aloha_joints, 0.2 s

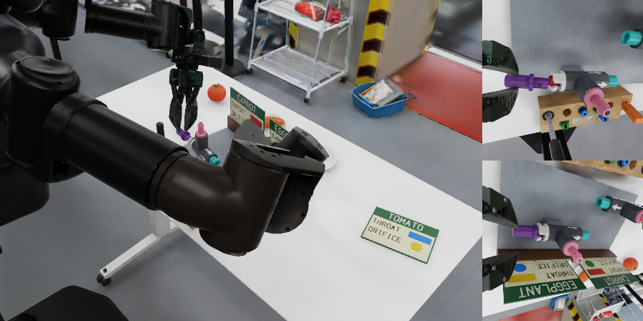R joints 104 -105 -77 -109 -19 6 17, 489 -236 123, 50 50 -71, 84 -8 53, 36. L joints -74 23 -87 -54 18 25 -87, 466 121 83, -43 -31 -85, -90 11 42, 20. Camera -183 -805 890, 53 56 -64, 73 -69 1
[-1.295, 0.409, -1.517, -0.949, 0.309, 0.437, -1.523, 0.21, 1.812, -1.833, -1.351, -1.896, -0.335, 0.098, 0.297, 0.38]

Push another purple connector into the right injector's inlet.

[-1.295, 0.409, -1.517, -0.949, 0.309, 0.437, -1.523, 0.00, 1.876, -1.802, -1.309, -1.921, -0.197, 0.040, 0.099, 0.38]
